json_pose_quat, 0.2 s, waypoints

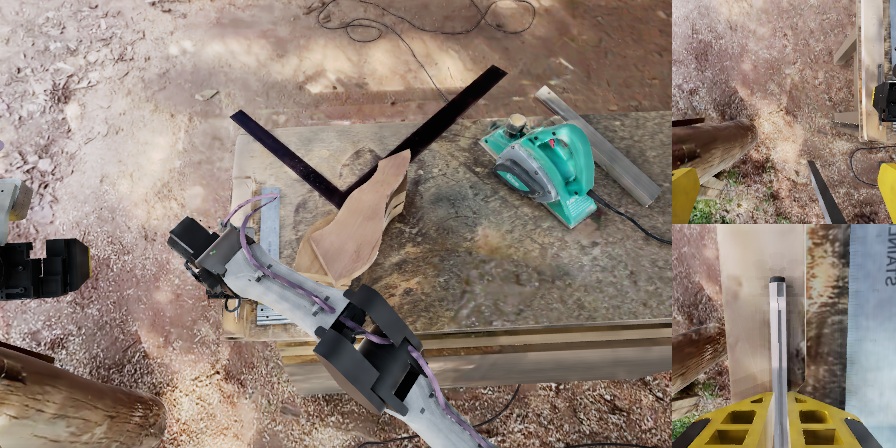R 354 177 30, 25 11 -96, 0 -99 -12, 6. L 277 367 318, 46 2 -89, 3 -100 -1, 94. Camera 45 5 814, 48 -2 -88, -4 -100 0
{"right": {"position": [0.354, 0.177, 0.030], "rotation": [0.057, -0.990, 0.009, -0.126], "gripper": 0.006}, "left": {"position": [0.277, 0.367, 0.318], "rotation": [0.006, -0.971, -0.012, -0.239], "gripper": 0.094}}

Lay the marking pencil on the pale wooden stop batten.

{"right": {"position": [0.352, 0.183, 0.027], "rotation": [0.067, -0.990, 0.006, -0.125], "gripper": 0.000}, "left": {"rotation": [0.005, -0.971, -0.012, -0.239]}}
